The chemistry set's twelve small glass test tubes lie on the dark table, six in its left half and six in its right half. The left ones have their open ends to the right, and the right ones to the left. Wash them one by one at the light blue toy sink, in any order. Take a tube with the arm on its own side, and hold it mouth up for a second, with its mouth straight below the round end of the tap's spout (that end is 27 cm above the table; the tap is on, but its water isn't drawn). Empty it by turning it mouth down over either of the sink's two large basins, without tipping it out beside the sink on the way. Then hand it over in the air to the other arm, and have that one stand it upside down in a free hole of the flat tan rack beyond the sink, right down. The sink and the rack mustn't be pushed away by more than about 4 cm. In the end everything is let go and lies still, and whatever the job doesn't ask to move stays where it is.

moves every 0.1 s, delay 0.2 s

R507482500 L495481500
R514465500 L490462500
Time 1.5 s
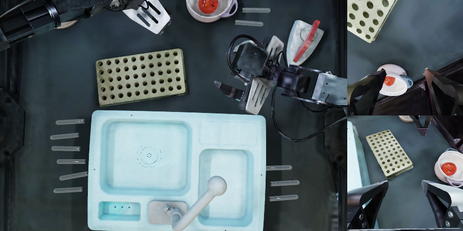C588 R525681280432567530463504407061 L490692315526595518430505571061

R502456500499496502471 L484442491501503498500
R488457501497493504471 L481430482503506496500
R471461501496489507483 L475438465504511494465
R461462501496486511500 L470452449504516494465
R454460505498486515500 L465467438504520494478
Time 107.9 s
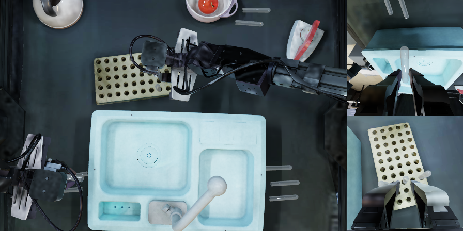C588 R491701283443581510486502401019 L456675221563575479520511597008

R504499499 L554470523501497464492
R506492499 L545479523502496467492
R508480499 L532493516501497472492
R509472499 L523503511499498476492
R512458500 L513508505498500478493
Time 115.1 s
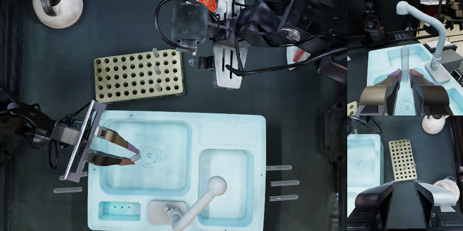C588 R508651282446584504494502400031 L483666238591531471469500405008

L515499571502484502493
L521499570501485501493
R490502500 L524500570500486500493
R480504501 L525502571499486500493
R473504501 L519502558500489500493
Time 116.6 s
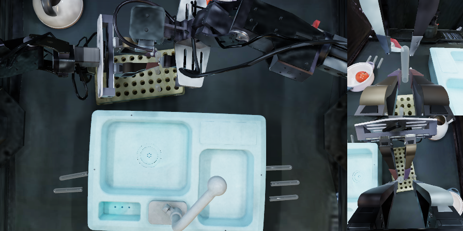C588 R494656283448585504494502400026 L494667282594534502502501400008

R497494498 L501500504
R497495498501500501474 L501500503
R497494497501500502474
R497494497500500502488
R497494499500500502492
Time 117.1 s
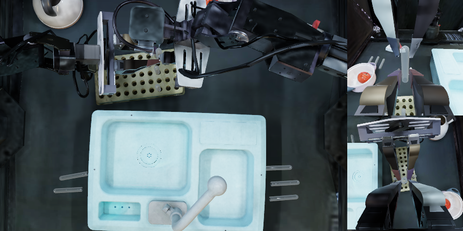C588 R494656282448585505494502400009 L494667283594534503503501400008

R497494499500500502492
R497494499500500502492
R497494498
R497494498
R497494498
R497494499
R497494498
R497494498
R497494498
R497494498
R497494498
R497494498
R497494498
R497495498
R497494498
R497494498
R497494498
R497494498
R497495498
R497495498
R497495498
R497495498
R497495498
R497495498
R497495499
R497495498
R497495498
R497495498 L500500500500500500518
R497495498 L500500499500500500518
R498495498 L500500499500500500513
hold
R502500501
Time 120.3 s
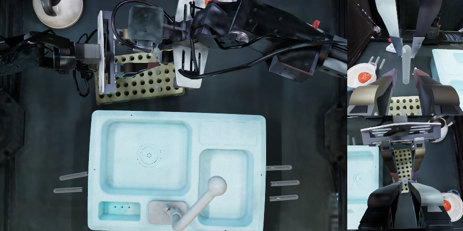C588 R492655282446584504494501400009 L494667283594533503503500400025

R502499501
R502500501
R502500501 L488496500
R502500501 L477493499
R502499501 L468489502495495500500
R502500501 L465488507490490500500
L469490511480480499500
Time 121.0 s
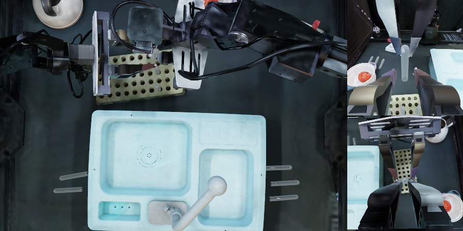C588 R492655282446584504494501400009 L489664283594533503504498400025

L473494515471471498500
L473501515463465497500
L473507512459464496500
L468514508458463495500
L465518506458463495500
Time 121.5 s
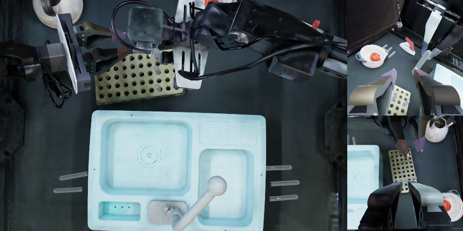C588 R493655282446584504495502400009 L478660289589536528543454422025

R501517510499501491492 L461524500456463495500
R501535519498503482492 L458528495455463495500
R504556529497505474492 L458533486454463495500
R508566534497506471492 L460536478455464496500
R510566529498506476492 L469533463457469497500
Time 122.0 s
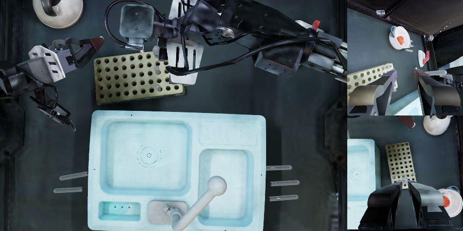C588 R493663286461592504493501400009 L462668289571554545561420500025

R510562522499505483492 L478531452458472498500
R507555512500503493492 L487527437460477499500
R505552505 L492523429462479500500
R504543501500500500492 L491516424466480502500
R505535501 L487512423469480504500
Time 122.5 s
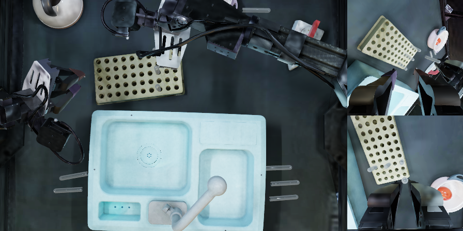C588 R495688295481598505487503401009 L453679266557577529540443572025

R504522501 L478511425472479506500
R504515500 L471509427475477508500
R504511500 L463508435480477509500
R504509499 L459507440483477510500
R504509499 L461509453488480509500
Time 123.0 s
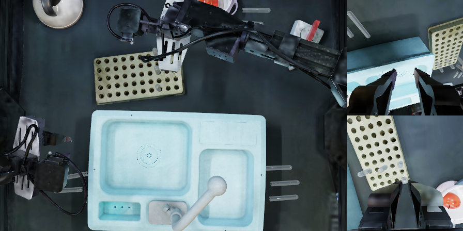C588 R495694295480598505486503401009 L443683232543590509508486599025

R504510499 L464512463492482508500
R503509499 L482519481497489505500
R503509499 L497525494500496502500
R504509499 L506525503
R504509500 L507523506
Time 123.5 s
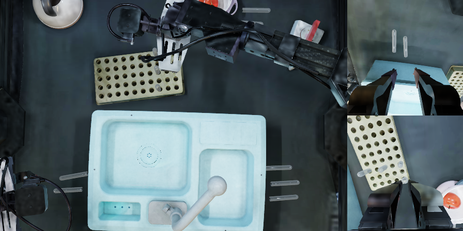C588 R495694295480598505486503401009 L430689216532595504486501599025

R503508499 L505515507
R503509499 L503509507
R503508499 L502505507
R504508499 L500505507503499500500
R503507500 L501504506
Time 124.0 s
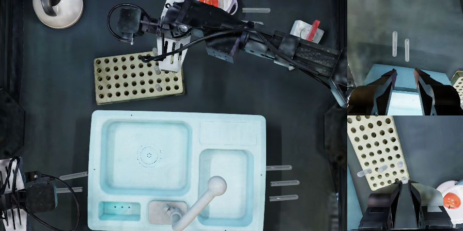C588 R495695295480598505486503401009 L432694216532595504486501599025

R502504500 L501504506
R501503501 L500505507
R501503501 L500504506
R502503501 L500504506
R502503501 L500504506
R502503501 L500504506
R501503500 L500504506
R501503500 L500504506
L500504506
R501502500 L500504506
R501502500 L500504506
